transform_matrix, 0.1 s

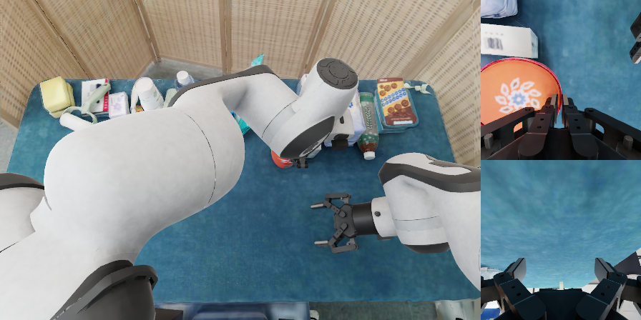R 353 -205 73, -6 74 -67, -100 -9 0, 85. L 518 -132 140, -2 1 -100, -100 -10 2, 6. Camera 222 1 828, 37 1 -93, 8 -100 2
right matrix: 0.059 -0.996 -0.065 0.353 -0.668 -0.087 0.739 -0.205 -0.742 0.000 -0.670 0.073; gripper: 0.085
left matrix: 0.095 -0.995 -0.018 0.518 -0.995 -0.095 0.013 -0.132 -0.015 0.017 -1.000 0.140; gripper: 0.006

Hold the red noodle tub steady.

right matrix: 0.059 -0.996 -0.064 0.353 -0.668 -0.087 0.739 -0.205 -0.741 -0.001 -0.671 0.072
left matrix: 0.094 -0.995 -0.019 0.508 -0.995 -0.094 0.012 -0.132 -0.014 0.018 -1.000 0.152; gripper: 0.000
